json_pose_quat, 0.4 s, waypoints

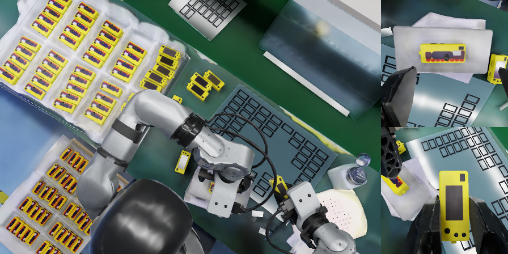R 235 -176 166, 26 66 -70, 92 -40 -3, 25. L 166 -58 135, -26 -6 -96, -34 94 3, 79. Camera 117 -8 937, 14 11 -98, 59 -81 0
{"right": {"position": [0.235, -0.176, 0.166], "rotation": [0.223, -0.774, -0.501, -0.315], "gripper": 0.025}, "left": {"position": [0.166, -0.058, 0.135], "rotation": [0.135, 0.173, -0.975, 0.008], "gripper": 0.079}}

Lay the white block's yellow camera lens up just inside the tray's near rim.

{"right": {"position": [0.239, -0.181, 0.170], "rotation": [0.209, -0.778, -0.499, -0.320], "gripper": 0.010}, "left": {"position": [0.171, -0.063, 0.140], "rotation": [0.131, 0.178, -0.975, 0.020], "gripper": 0.080}}
